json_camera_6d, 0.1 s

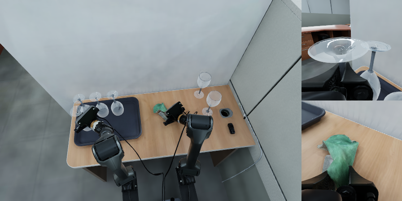R 108 83 1158, -48 -17 86, 76 -57 32, 25. L -397 77 997, -81 -36 47, 56 -71 43, 8. Camera 1047, -3 -54 -84
{"right": {"position": [0.108, 0.083, 1.158], "rotation": [-0.436, -0.806, -0.400, 0.759, -0.568, 0.317], "gripper": 0.025}, "left": {"position": [-0.397, 0.077, 0.997], "rotation": [-0.178, -0.608, -0.774, 0.563, -0.708, 0.426], "gripper": 0.008}}

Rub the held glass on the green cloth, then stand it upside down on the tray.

{"right": {"position": [0.108, 0.083, 1.158], "rotation": [-0.436, -0.806, -0.400, 0.759, -0.568, 0.318], "gripper": 0.000}, "left": {"position": [-0.399, 0.091, 1.018], "rotation": [-0.172, -0.612, -0.772, 0.555, -0.708, 0.437], "gripper": 0.000}}
